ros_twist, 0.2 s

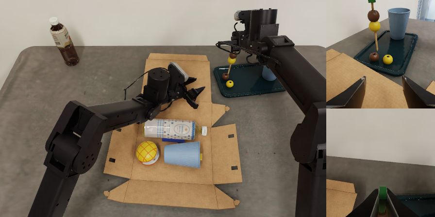R 644 -237 199, 83 8 -56, 10 -100 0, 8. L 533 -108 100, 53 -81 -26, -84 -55 0, 43. Camera 1 -4 718, 57 2 -82, 1 -100 -1

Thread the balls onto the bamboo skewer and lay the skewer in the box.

right_twist: {linear: {x: 0.001, y: 0.002, z: -0.002}, angular: {x: 0.00, y: -0.01, z: 0.00}}
right_gripper: {position: 0.000}
left_twist: {linear: {x: 0.000, y: 0.000, z: 0.000}, angular: {x: 0.00, y: 0.00, z: 0.00}}
left_gripper: {position: 0.044}
